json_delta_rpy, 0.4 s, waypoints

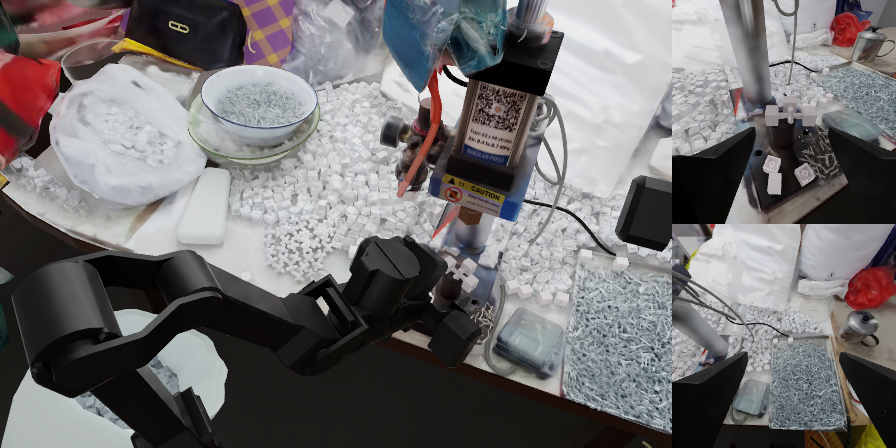R 350 -226 288, 77 0 -64, 0 -100 0, 86. L 321 7 97, 79 -44 -42, -49 -87 0, 68. Camera -113 -6 712, 60 23 -77, 36 -93 0

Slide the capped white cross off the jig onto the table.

{"right": {"position": {"x": 0.0, "y": -0.2, "z": 0.2}, "rotation": {"roll": 0.0, "pitch": 0.0, "yaw": -0.1}}, "left": {"position": {"x": 28.2, "y": -14.1, "z": -1.7}, "rotation": {"roll": -0.1, "pitch": 0.2, "yaw": 0.0}, "grip": 0.79}}
